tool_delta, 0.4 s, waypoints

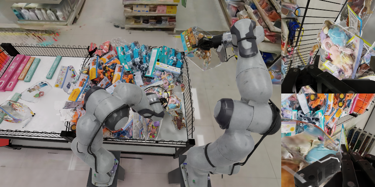R 338 694 762, -79 53 31, -59 -79 -14, 0. L 173 1104 544, 65 67 36, -56 74 -37, 88. Camera 1343, -1 86 51, 100 1 0

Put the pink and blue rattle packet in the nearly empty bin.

R500500500500500500499 L509530504492497499499
